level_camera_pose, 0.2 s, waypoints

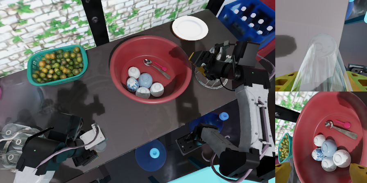R 248 537 371, -51 59 63, 69 72 -12, 73. L -184 624 42, 22 97 10, 56 -4 -83, 53. Camera 808, 0 91 41, 100 0 0
R562634343449559563569572488073 L454656260522597510556496417053

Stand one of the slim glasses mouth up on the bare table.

R585640348481579558593534484072 L448669256498600499543499410043
